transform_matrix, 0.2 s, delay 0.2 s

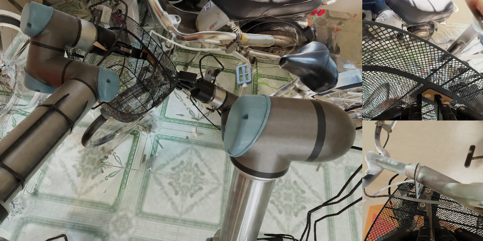R 573 -20 638, 20 86 48, 34 40 -85, 8. L 608 57 686, 24 -69 -69, -65 -64 41, 22. Camera 57 -24 1304, 45 -4 -89, -6 -100 2
right matrix: 0.920 0.337 0.202 0.573 -0.333 0.397 0.855 -0.020 0.208 -0.854 0.477 0.638; gripper: 0.008
left matrix: 0.720 -0.650 0.242 0.608 -0.348 -0.640 -0.685 0.057 0.600 0.409 -0.687 0.686; gripper: 0.022

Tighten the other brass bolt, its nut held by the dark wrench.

right matrix: 0.920 0.335 0.202 0.573 -0.333 0.399 0.855 -0.020 0.206 -0.854 0.478 0.638; gripper: 0.000
left matrix: 0.721 -0.648 0.243 0.608 -0.346 -0.642 -0.685 0.057 0.600 0.410 -0.687 0.686; gripper: 0.000
